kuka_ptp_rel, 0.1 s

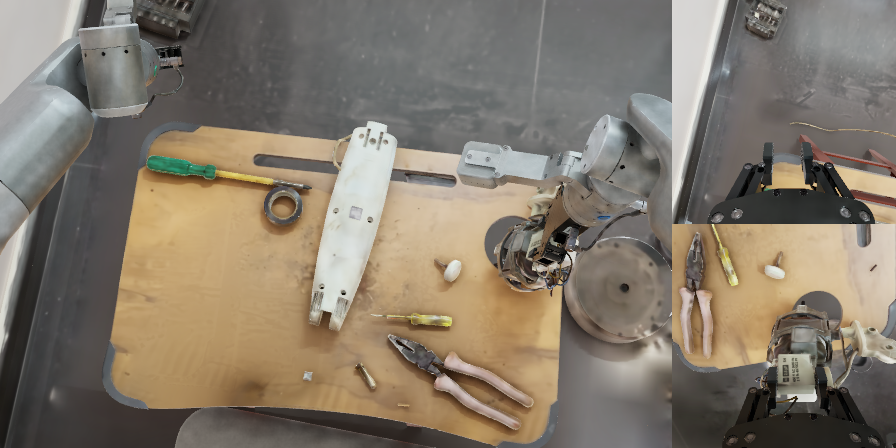R joints 90 32 -126 -73 46 32 49, 451 -202 166, -7 11 -99, 99 -14 -8, 34. L joints -50 35 60 -63 -103 37 49, 590 314 149, 44 14 -89, 30 -96 0, 25. Camera 150 -12 1222, 25 5 -97, 20 -98 0

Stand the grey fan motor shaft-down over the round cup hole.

R: PTP_REL {A1 -0.36, A2 -0.02, A3 -0.02, A4 -0.09, A5 -0.44, A6 -0.69, A7 -0.80}
R: GRIP(0.0)
L: GRIP(25.1)
